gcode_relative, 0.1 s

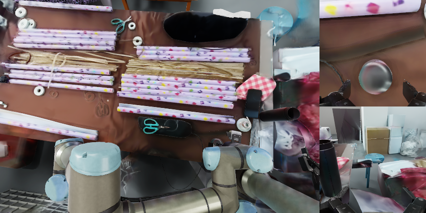R 274 -755 135, 92 -12 -37, -14 -99 -1, 88. L 237 -350 59, 0 0 -100, -9 -100 0, 87. Camera 309 -55 820, 15 7 -99, 11 -99 -5

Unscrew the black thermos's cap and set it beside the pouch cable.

M2
